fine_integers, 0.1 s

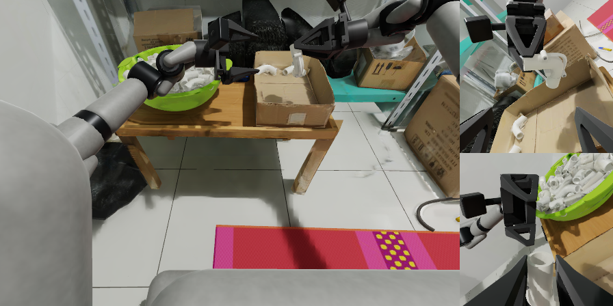R 606 -97 197, 5 97 -23, 75 -19 -63, 25. L 596 7 183, 15 -99 -6, -70 -6 -71, 75. Base. Camera 66 59 399, 70 0 -72, 0 -100 0
60584,-9715,19659,-17025,-7359,-6468,2539,59620,670,18251,9056,-18116,18033,7477,0,0,0

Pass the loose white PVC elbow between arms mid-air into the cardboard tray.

60840,-9605,16908,-18219,-8172,-6093,1446,59274,2518,18783,9010,-18148,18046,8986,-29,-19,-2
